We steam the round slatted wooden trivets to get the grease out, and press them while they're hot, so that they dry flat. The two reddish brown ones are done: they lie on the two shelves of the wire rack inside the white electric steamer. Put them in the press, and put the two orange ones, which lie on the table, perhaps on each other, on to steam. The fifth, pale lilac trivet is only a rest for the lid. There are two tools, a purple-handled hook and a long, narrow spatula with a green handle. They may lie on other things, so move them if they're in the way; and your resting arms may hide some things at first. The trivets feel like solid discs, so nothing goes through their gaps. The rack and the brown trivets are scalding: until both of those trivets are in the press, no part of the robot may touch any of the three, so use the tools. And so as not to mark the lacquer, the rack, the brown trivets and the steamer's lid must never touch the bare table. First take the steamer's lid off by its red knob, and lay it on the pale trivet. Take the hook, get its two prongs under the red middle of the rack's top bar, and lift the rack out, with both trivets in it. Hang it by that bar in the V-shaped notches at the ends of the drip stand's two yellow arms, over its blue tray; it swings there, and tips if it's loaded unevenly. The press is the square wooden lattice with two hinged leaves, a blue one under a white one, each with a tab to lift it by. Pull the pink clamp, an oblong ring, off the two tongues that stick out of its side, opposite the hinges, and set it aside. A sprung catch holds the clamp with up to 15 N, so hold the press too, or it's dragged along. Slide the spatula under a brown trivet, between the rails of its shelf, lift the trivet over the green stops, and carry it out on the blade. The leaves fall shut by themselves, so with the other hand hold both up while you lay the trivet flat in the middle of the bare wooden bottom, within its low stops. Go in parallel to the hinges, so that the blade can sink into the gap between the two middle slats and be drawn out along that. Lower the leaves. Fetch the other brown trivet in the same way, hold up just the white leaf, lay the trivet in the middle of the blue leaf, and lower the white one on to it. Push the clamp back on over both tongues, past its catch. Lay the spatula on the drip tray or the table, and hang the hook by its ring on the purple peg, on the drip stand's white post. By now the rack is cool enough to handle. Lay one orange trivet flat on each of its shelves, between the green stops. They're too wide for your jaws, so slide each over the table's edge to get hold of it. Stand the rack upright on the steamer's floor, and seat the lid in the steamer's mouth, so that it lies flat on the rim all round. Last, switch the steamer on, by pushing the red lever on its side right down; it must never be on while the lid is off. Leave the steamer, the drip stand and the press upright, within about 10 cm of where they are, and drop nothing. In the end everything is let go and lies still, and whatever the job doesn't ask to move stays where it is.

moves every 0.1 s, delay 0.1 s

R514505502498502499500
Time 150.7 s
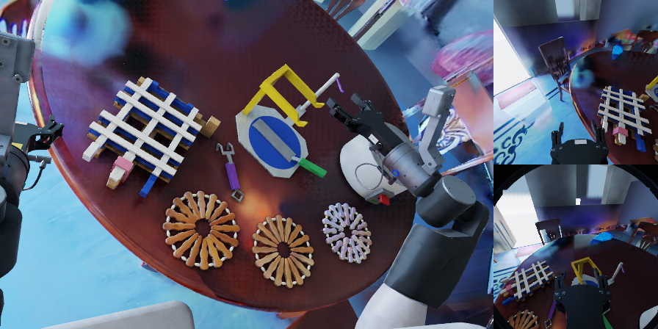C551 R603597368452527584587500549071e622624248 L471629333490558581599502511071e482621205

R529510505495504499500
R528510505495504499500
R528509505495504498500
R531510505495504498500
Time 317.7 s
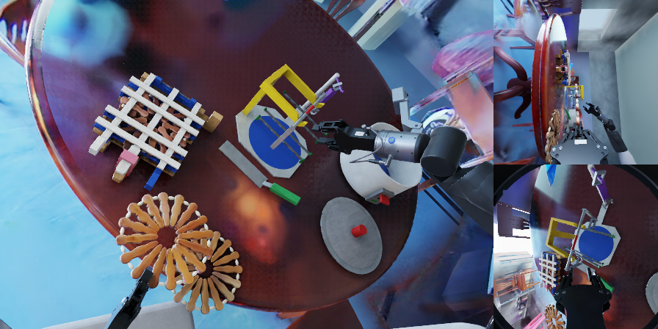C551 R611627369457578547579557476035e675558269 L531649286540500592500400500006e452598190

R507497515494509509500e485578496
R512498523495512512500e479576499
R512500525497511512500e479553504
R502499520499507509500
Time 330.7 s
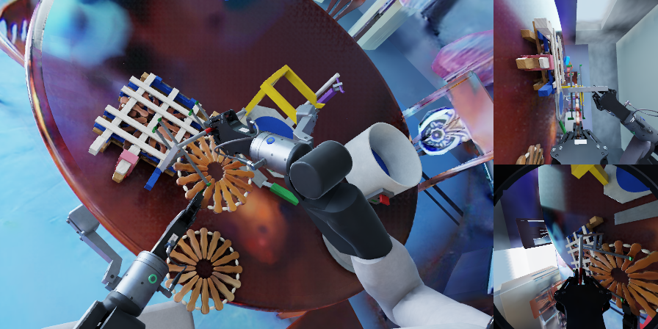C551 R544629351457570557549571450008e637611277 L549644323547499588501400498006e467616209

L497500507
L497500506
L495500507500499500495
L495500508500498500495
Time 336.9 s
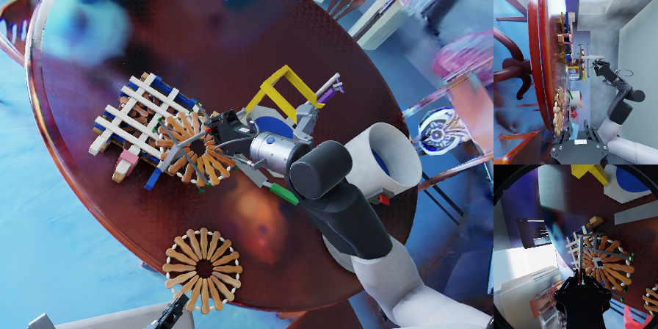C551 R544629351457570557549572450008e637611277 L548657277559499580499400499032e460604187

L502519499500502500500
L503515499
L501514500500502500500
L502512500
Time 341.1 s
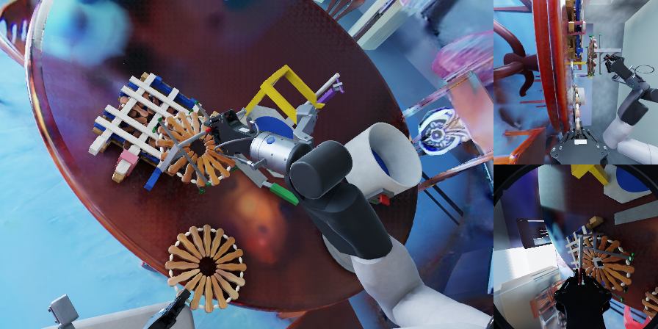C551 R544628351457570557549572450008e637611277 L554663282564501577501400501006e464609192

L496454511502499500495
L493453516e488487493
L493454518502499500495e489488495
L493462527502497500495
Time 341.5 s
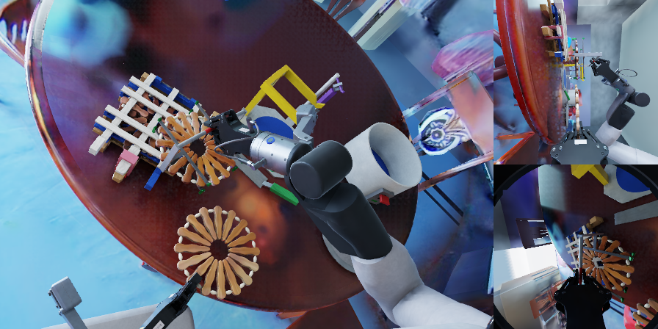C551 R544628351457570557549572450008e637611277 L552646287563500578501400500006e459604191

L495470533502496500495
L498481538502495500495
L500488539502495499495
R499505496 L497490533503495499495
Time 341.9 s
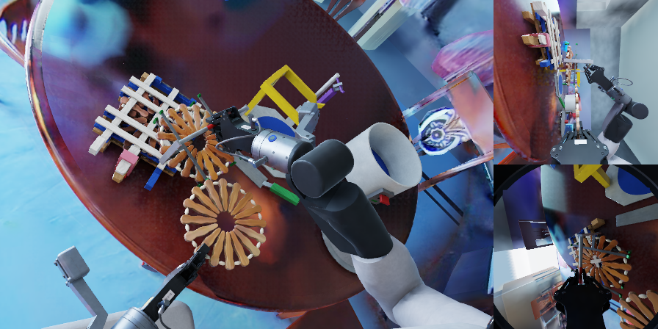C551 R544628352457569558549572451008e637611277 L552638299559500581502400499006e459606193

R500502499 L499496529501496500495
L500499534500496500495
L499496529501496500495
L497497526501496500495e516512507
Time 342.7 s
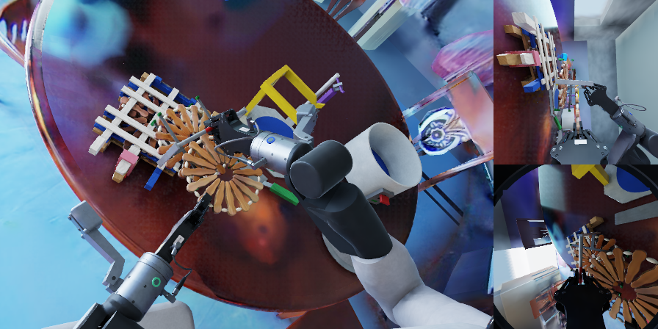C551 R544628352457569558549572450008e637611277 L550636320550499587502400498006e469615201

L493498515500496499495
L494499513500497500495
L497498507
L497498506
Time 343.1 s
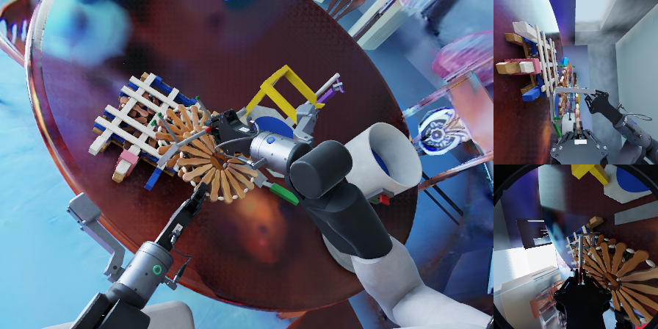C551 R544628352457570557549572450008e637611277 L548636324546499589502400498006e471617203

L497499507501498499495
L496499508
L496499508500498500495
L496498508500498500495
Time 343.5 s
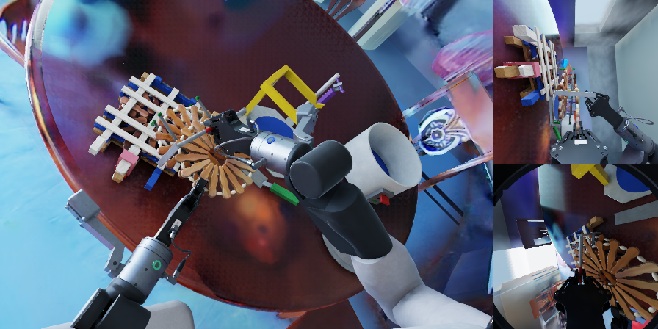C551 R544628352457570557549572450008e637611277 L547636327545499589501400498006e472617204

L497498506
L498499503
L499499502
hold
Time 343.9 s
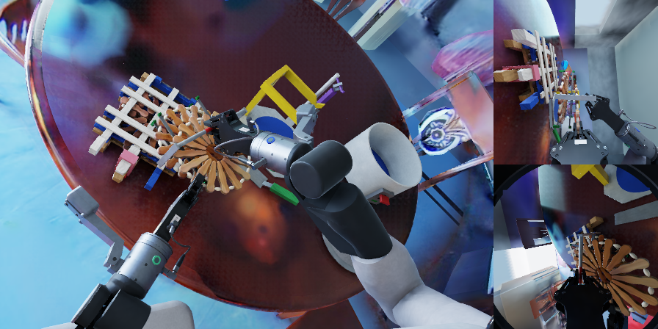C551 R544628352457570557549572450008e637611277 L546636328544499590501400498006e472618205

hold
L497500505502500501495
L493501509504500502495
L490502512503500502495
L490502512502500501495
L494500508
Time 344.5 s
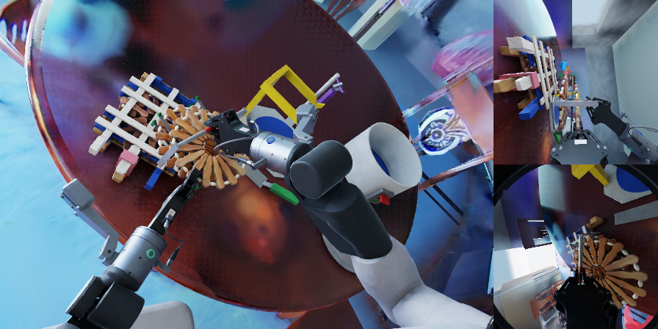C551 R544628352457570557549572450008e637611277 L544637332544496590503400494006e472618207

L494501507
L494501507
L494500506
L496500505
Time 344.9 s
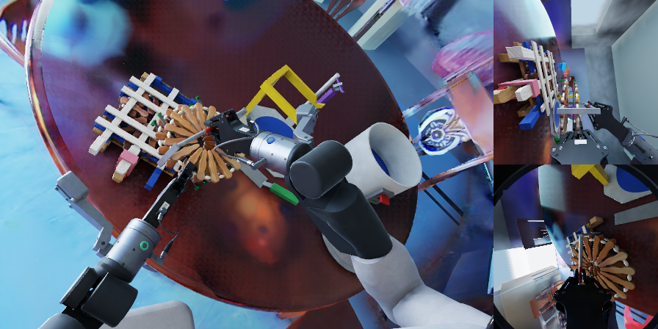C551 R544628352457570557549572450008e637611277 L541638334544496590504400494006e471618209

L495500505
L496500504
L497499503
L498500502
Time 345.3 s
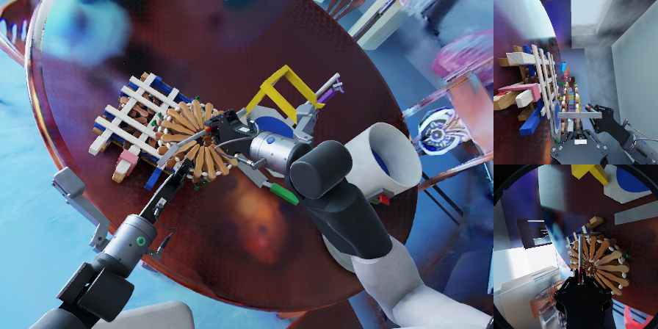C551 R544628352457570557549572450008e637611277 L540638336544496590504400493006e471618210

L498501502
L499501501501500501495
L500503500502500502495
L500504500503500503495
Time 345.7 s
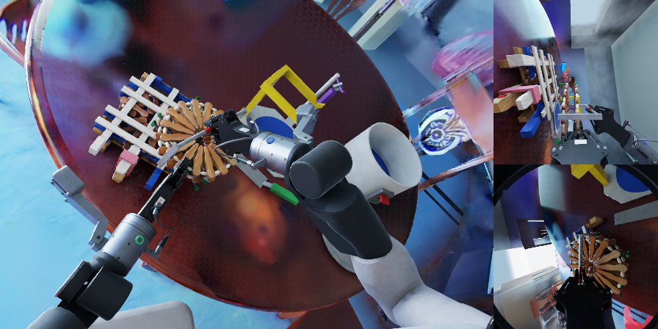C551 R544629352457570557549571450008e637611277 L539638336544495590505400492006e471618210

L500503500
hold
hold
hold
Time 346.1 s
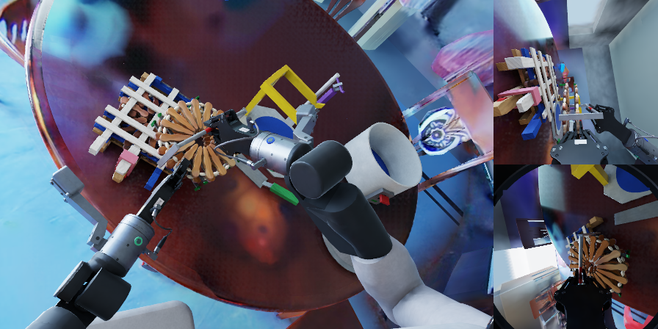C551 R544629352457570557549571450008e637611277 L539639336544494590507401490006e471618211

hold
hold
L500500500500499500514
L500500500500500500514
L501500500499500500511
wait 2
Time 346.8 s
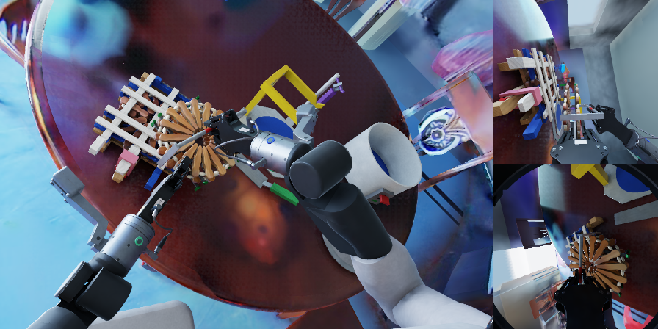C551 R544629352457570557549571450008e637611277 L539640337544495590507401491018e471618211

hold
hold
L496500491
L492501483
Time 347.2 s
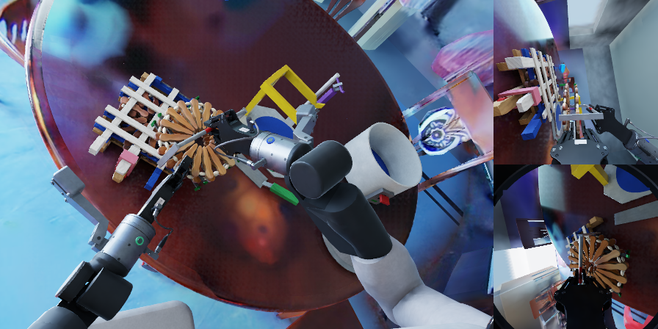C551 R544629352457570557549571450008e637611277 L539639336544495590507401491018e471618210

L488503477
L487502476
L484503473498501498500
L481502470497501497500
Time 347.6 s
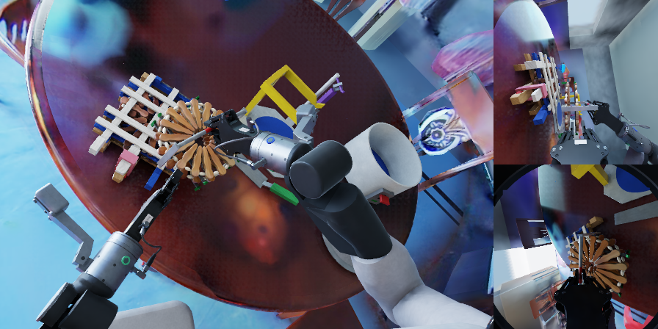C551 R544629352457570557549571450008e637611277 L535640327544495590506401491018e466614203

L482502472497501499500
L483502472497501499500
L483502473497501498500
L485503476497501499500e490483481
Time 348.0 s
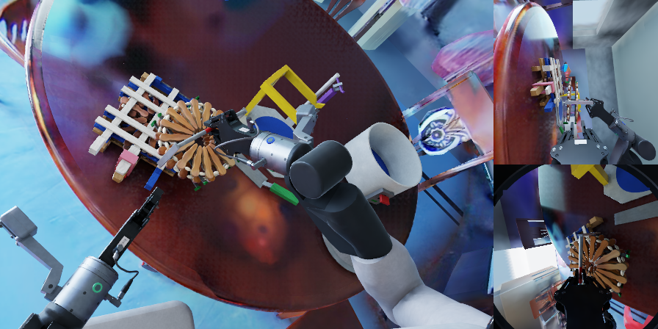C551 R544629352457570557549571450008e637611277 L527640316545497589503400495018e460607195

L488502481e494487484
L490501485499500499500
L492501488
L494500490499501499500
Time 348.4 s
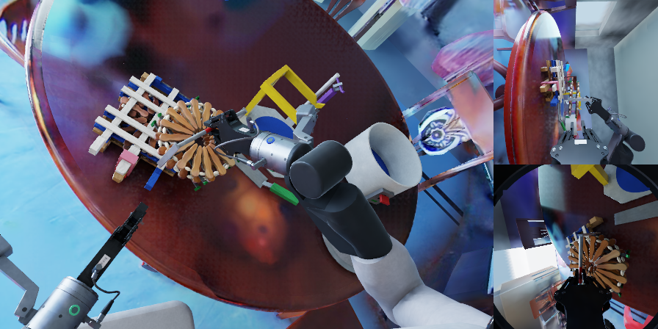C551 R544629352457570557549571450008e637611277 L522641309545499589501400498018e456602189

L495500492
L496500493
L496500493499500500500
L496500494
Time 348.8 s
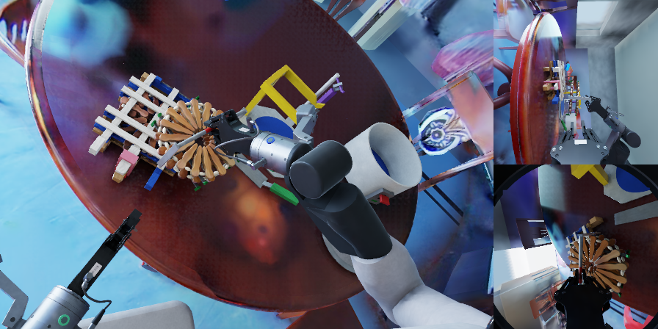C551 R544629352457570557549571450008e637611277 L521641306546499589500400499018e455599188

L495500494499500499500
L497500496
L499500498
hold
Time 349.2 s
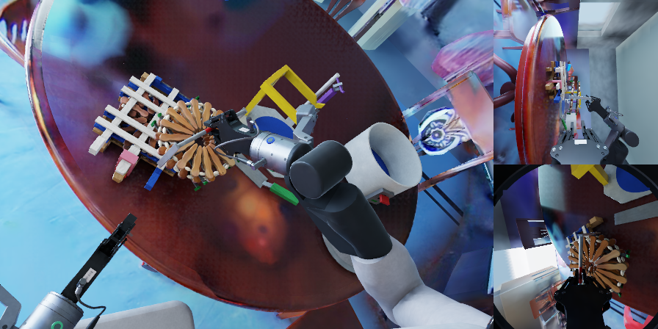C551 R544629352457570557549571450008e638611277 L519642304545500589500400500018e453597187

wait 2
R508500499
R516500498499500499493
R529502498497500498493
R536502498496500497493e533480496
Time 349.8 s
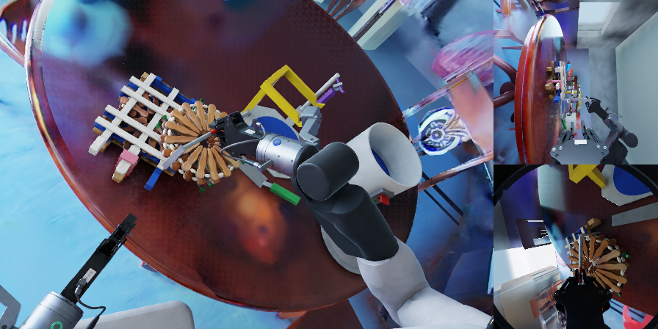C551 R548628351456570556550571450008e641610276 L519641304546500589499400500018e453597187

R534502499497501497493e532478498
R534500500498501497493
R536501499497500498493
R540502499496500497493
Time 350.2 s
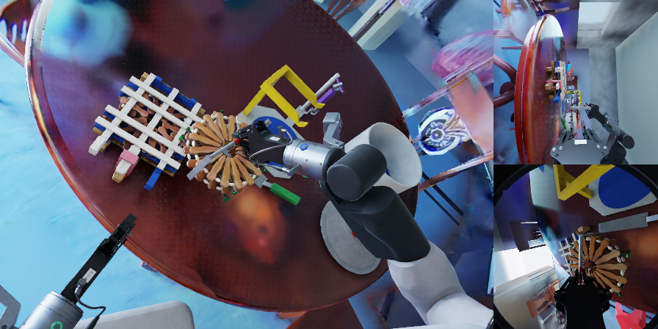C551 R560628349458574552551567446008e652603274 L519641304546500589499400500018e453597187

R527503500498501497493
R526502501
R531502498
R541504500499502498493
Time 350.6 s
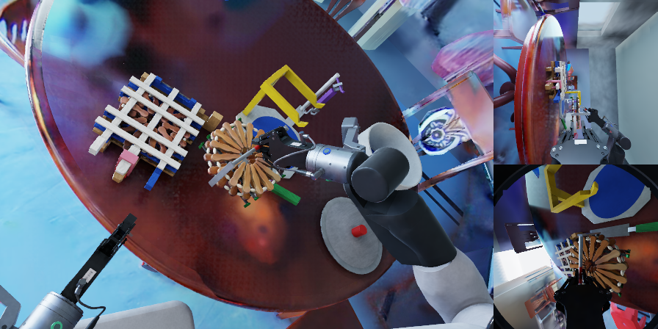C551 R571628349459576550552565445008e660597269 L519641304546500589499400500018e453597187

R527505499e508498481
R526505499e504505478
R530503498
R539505499499503499493
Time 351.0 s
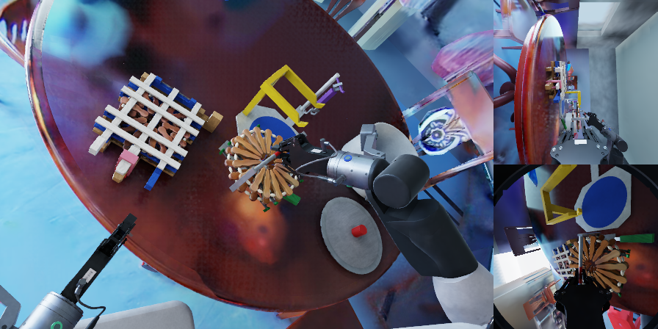C551 R583628349460576551553564444008e665594261 L519641304546500589499400500018e453597187

R527506499499502498493e500506480
R526505500498502499493e495513480
R531502502498503501493
R540503504499503500493
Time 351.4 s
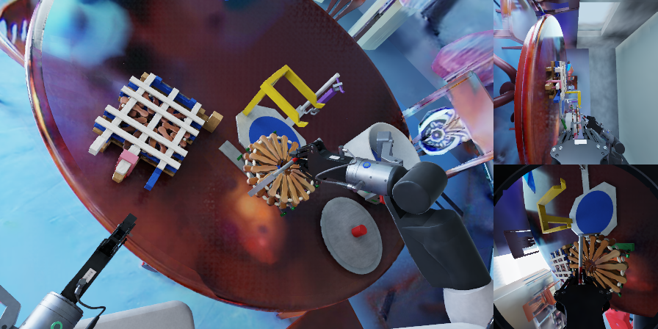C551 R594629349462577551552563443008e667594252 L519641304546500589499400500018e453597187

R526504501
R526503503499506500493e493510487
R531501505499508500493e491513487
R538500508499510500493
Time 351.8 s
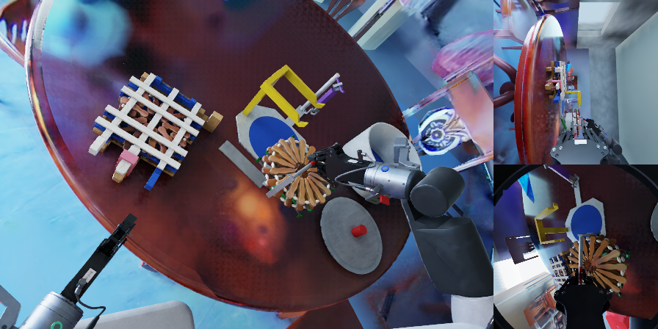C551 R606629350464577552550563440008e666595246 L519641304546500589499400500018e453597187

R524501505499506500493
R523498505499506500493
R529495507500508500493
R537493510500511500493
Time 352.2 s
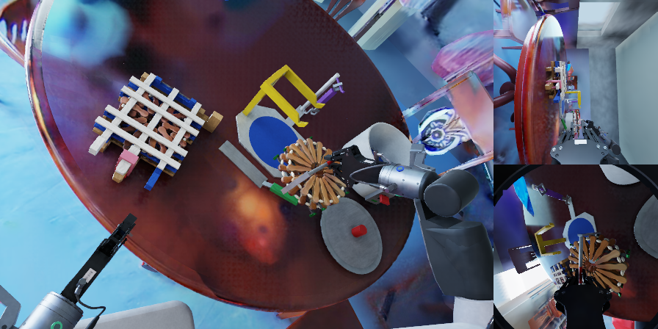C551 R617627353470577555543563436008e665597244 L519641304546500589499400500018e453597187

R523497505499507500493
R526487507499509500493
R537475511499513500493e501499509
R546466518501515500493e503496514
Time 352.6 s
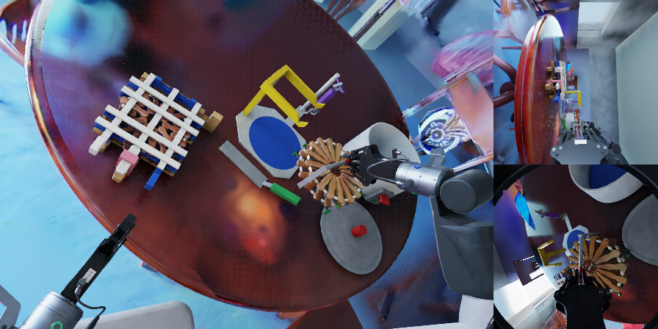C551 R629623355477578558534562429008e665597244 L519641304546500589499400500018e453597187

R544465518501515500493
R540478518501510500493
R535488520501505500493
R534495519500504500493
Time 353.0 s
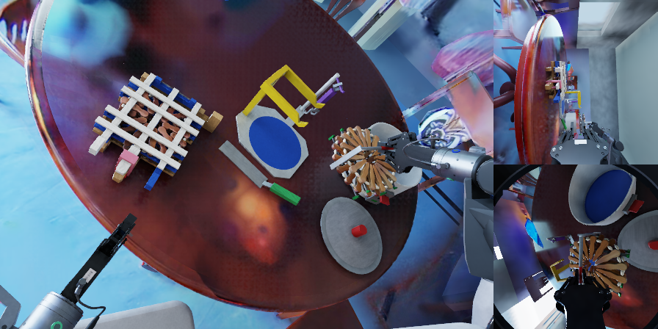C551 R646613362487578562522563426008e667595249 L519641304546500589499400500018e453597187

R533496519500504500493
R532499520500503500493
R533500521500503500493
R521499513
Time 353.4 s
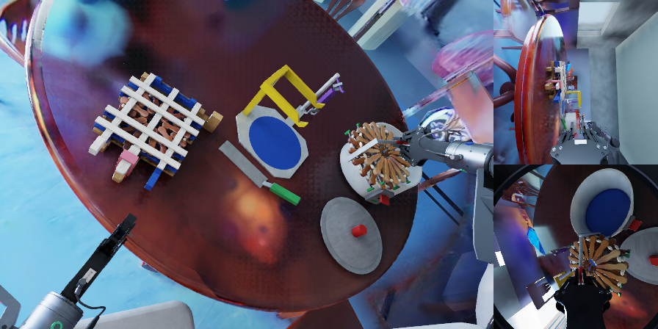C551 R659612369490578562519563425008e668593254 L519641304546500589499400500018e453597187

R520499512
R526500517500502500493
R534499520500504500493
R521498512
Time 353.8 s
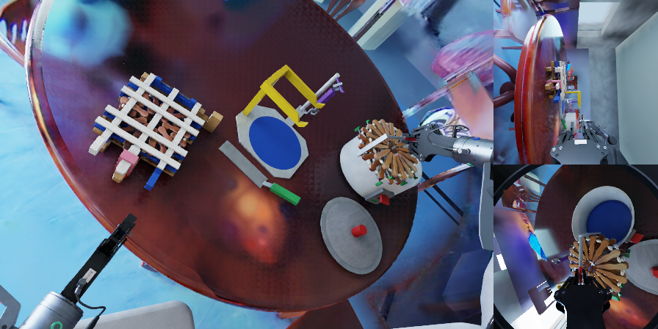C551 R668613375491578562517563424008e668590259 L519641304546500589499400500018e453597187

R521499512e496499515
R527500517500502500493e495498520
R531500519500504501493
R519497513
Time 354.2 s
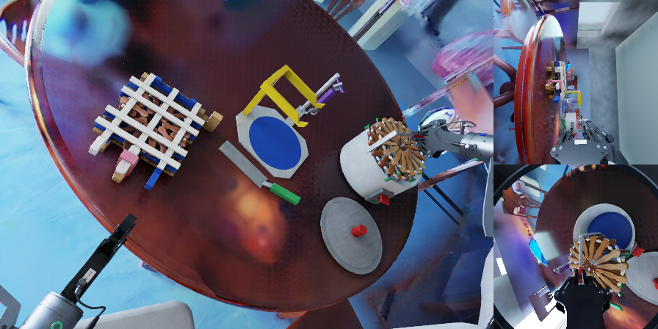C551 R678613381493578562515563424008e668588265 L519641304546500589499400500018e453597187

R519499510
R519502510e493501516
R520502509e490504518
R512500510
